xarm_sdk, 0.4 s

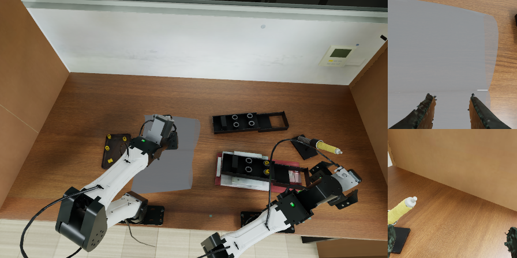R 114 -444 246, 49 -85 -21, -87 -50 1, 94. L 282 147 151, 62 -14 -77, 0 -98 18, 32. Camera -145 38 925, 52 1 -85, 5 -100 2
right.set_servo_cartesian([114.2, -444.1, 245.9, 178.0, -77.9, -58.2])
right.set_gripper_position(850)
left.set_servo_cartesian([282.2, 147.2, 151.3, 167.1, -37.6, 8.2])
left.set_gripper_position(287)

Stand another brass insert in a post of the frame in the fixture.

right.set_servo_cartesian([114.1, -444.1, 245.7, 178.1, -77.8, -58.3])
left.set_servo_cartesian([318.1, 271.6, 120.9, 171.7, -31.3, 32.1])
left.set_gripper_position(291)
